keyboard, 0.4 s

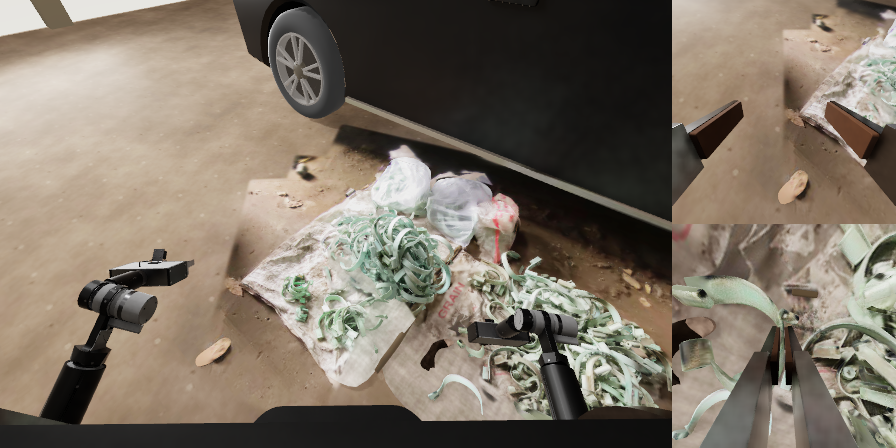R 478 978 350, 9 98 17, 99 -7 -13, 4. L -469 704 482, -1 69 72, 100 0 2, 74. Base. Camera 1038, -1 74 67, 100 1 0

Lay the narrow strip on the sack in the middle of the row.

R> f23 s1 x4
